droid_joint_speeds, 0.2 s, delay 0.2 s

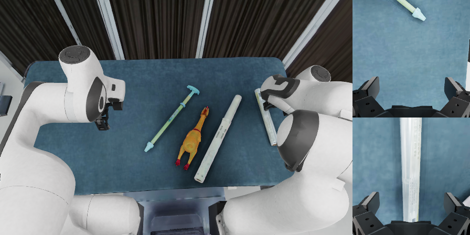R joints 2 4 -25 -143 13 153 94, 458 -444 124, 13 2 -99, -12 99 1, 85. L joints 0 -41 0 -153 1 112 45, 329 256 303, 0 1 -100, -100 -1 0, 85. Camera -30 31 1057, 42 -2 -91, -1 -100 2

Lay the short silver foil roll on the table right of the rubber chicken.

done
